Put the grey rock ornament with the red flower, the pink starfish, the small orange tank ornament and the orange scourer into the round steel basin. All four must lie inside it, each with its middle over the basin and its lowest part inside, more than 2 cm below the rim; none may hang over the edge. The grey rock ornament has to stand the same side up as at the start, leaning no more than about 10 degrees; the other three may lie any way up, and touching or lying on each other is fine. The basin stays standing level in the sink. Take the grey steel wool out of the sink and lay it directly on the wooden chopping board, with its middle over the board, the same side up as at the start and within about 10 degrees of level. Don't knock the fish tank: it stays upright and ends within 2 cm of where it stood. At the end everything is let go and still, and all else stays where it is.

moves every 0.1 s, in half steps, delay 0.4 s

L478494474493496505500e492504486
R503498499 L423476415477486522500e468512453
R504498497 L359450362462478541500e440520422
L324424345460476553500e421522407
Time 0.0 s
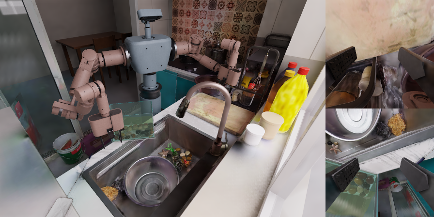C534 R434663406500600500413500451082e389629427 L608648518494600501446496584082e627619555

L333412371469480554500e419518415
L387432423482488538500e442510443
L454470468492496514500e474502477
L493494492
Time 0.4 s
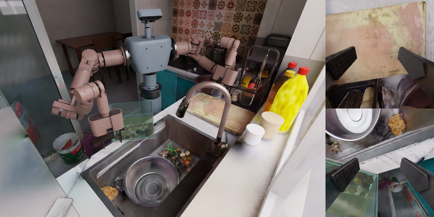C534 R434663406500600500413500451082e389629427 L583639495470593478434497575082e621622546

hold
L502498496
L502498496
L504498497
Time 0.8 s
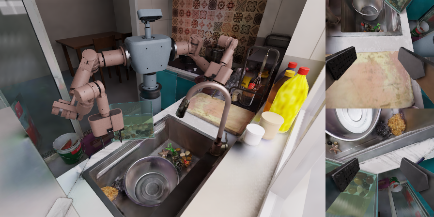C534 R434663406500600500413500451082e389629427 L568630485456584469432491572082e612624538

hold
L494502494502500501500e499498497
L477508483507496504500e493496492
L455516469514490508500e485494485
L434526455520486509500e478492477
L417540443525480509500e472488471
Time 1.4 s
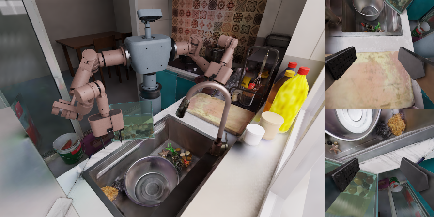C534 R434663406500600500413500451082e389629427 L568631484456584469431490571082e611623536

L407556436526474507500e464488469
L401572430527470505500e457488465
L400588428529466502500e452484463
L406602426527462496500e447480460
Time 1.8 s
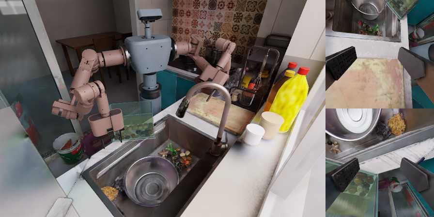C534 R434663406500600500413500451082e389629427 L555636475454585476424476561082e607622533

L417610427523460492500e443482462
L433616430516458491500e439484465
L452616429509458487500e441486470
L467610430504460484500e440484472
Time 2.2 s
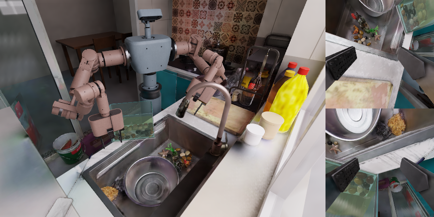C534 R434663406500600500413500451082e389629427 L535654460458589482412464531082e598619526

L482598433499466486500e443486476
L495582438494470485500e447490480
L504564443492474486500e454490484
L506546451490482490500e463492489
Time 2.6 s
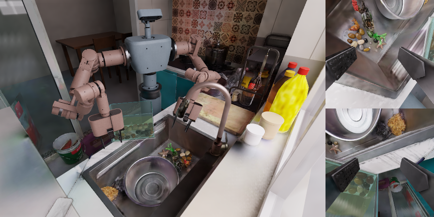C534 R434663406500600500413500451082e389629427 L523681443473594478404471494082e584615518

L508532464491486491500e473496492
L504518480494492494500e482498495
L500504491e494498499
hold
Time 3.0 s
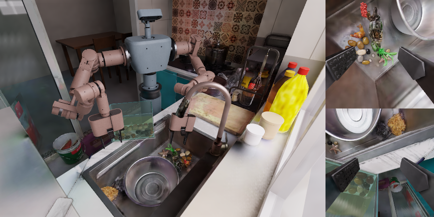C534 R434663406500600500413500451082e389629427 L524693432485594470405478478082e577614515

hold
hold
hold
L499512497498502499489
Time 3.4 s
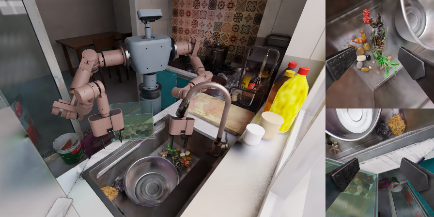C534 R434663406500600500413500451082e389629427 L524695430488594467405480475082e574613515

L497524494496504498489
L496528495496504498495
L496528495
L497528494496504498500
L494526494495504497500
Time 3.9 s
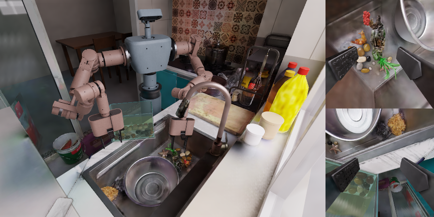C534 R434663406500600500413500451082e389629427 L524698428489593465405480477073e573615515

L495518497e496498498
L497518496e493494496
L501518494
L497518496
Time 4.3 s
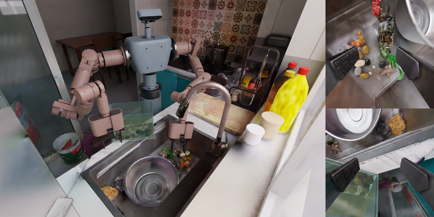C534 R434663406500600500413500451082e389629427 L524703427489592463404481480072e571617516

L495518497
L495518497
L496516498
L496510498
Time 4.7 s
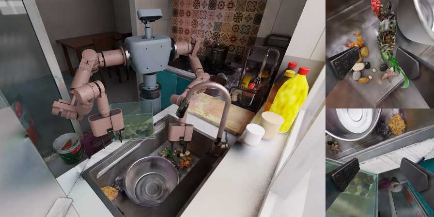C534 R434663406500600500413500451082e389629427 L523707426490592462404481480072e569618516

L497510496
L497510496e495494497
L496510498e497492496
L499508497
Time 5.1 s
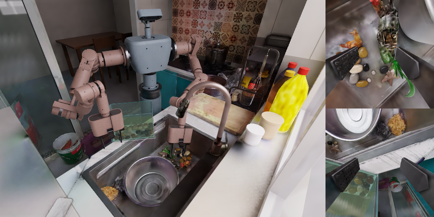C534 R434663406500600500413500451082e389629427 L523710425490592462404481480072e566618516

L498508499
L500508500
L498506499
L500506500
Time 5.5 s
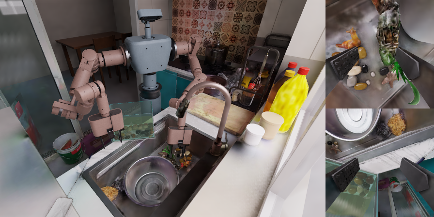C534 R434663406500600500413500451082e389629427 L522712425489592462404481480072e565618515

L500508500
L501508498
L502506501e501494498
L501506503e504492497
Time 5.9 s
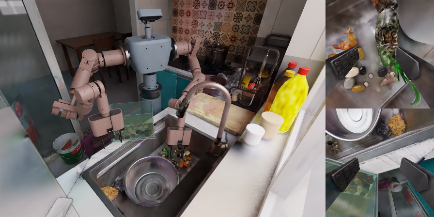C534 R434663406500600500413500451082e389629427 L521712424489592462404480481072e563618515

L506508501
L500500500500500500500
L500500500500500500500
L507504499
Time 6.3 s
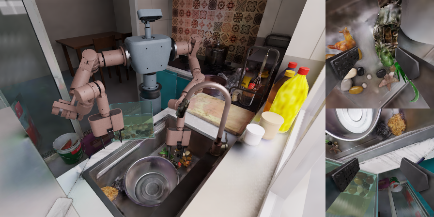C534 R434663406500600500413500451082e389629427 L520713424488592462404480480072e562618515

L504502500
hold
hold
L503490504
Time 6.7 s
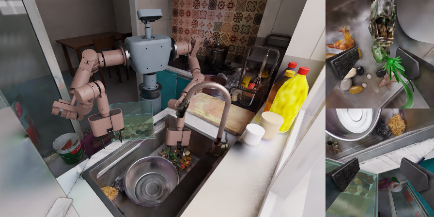C534 R434663406500600500413500451082e389629427 L520713424489592462404480481072e562618515

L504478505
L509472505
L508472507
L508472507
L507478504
